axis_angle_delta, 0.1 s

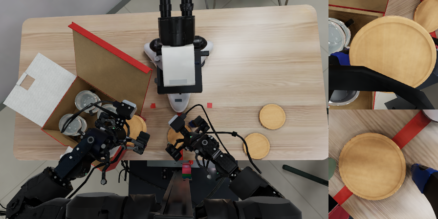R 177 3 21, 21 39 -90, 71 -69 -13, 99. L 187 152 173, 21 -23 -95, -42 -90 12, 94. Camera 143 -4 926, 14 7 -99, 1 -100 -7

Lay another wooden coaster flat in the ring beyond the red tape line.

right position: -0.7 0.4 -0.8; rotation: -0.69 -0.72 -0.01 7.5; gripper: 9.8
left position: 0.0 0.0 0.0; rotation: -0.53 0.69 -0.49 0.1; gripper: 8.3
